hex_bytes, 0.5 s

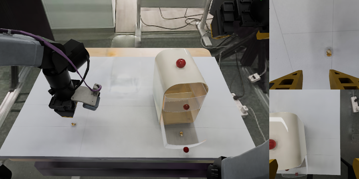R 248 240 400, -2 87 49, 100 1 2, 93. L -203 497 374, -2 100 9, -8 9 -99, 30. Camera 566, 0 74 68, 100 0 0

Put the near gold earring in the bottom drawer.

8008008008008008000008017F97FE8087EF806AD6
